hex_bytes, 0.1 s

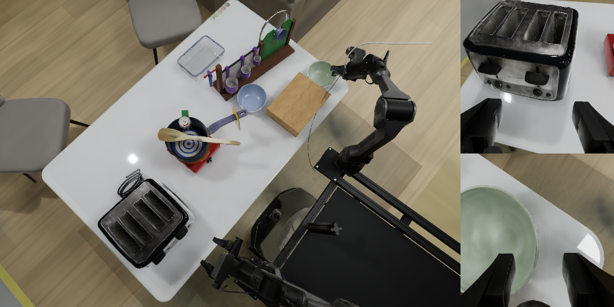R 485 1069 630, -14 93 34, 97 20 -13, 38. L -60 914 -90, -77 53 37, 48 9 88, 60. Camera 1154, 0 97 25, 100 0 0

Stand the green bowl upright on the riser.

8008008368048037F08E58008008008008008004D4
